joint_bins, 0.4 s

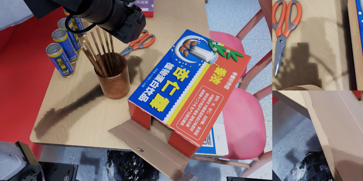R joints 125 81 28 -23 59 76, -4 -55 75, 64 59 -50, 67 -74 -3, 0. L joints -45 87 92 -56 -13 -4, 304 59 287, 58 -28 -76, -55 -83 -12, 21. Camera -39 6 581, 50 8 -86, 8 -100 -5

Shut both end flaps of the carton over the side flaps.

120 100 124 117 126 113 0 154 152 161 124 150 161 88
